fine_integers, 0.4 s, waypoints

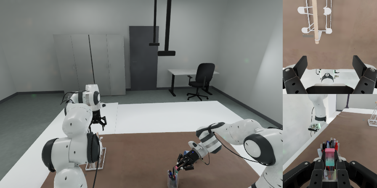R 317 -120 149, -35 87 -35, 93 37 -1, 21. L 513 436 337, -15 -3 -99, 5 -100 3, 88. Camera -411 180 976, 93 -7 -36, -7 -100 0
31675,-12034,14941,-11337,-16598,-7768,2052,51326,43580,33688,31004,762,-2365,8794

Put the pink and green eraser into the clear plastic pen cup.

31541,-11423,12415,-11380,-16622,-7763,32,51325,43579,33691,31005,762,-2365,8801
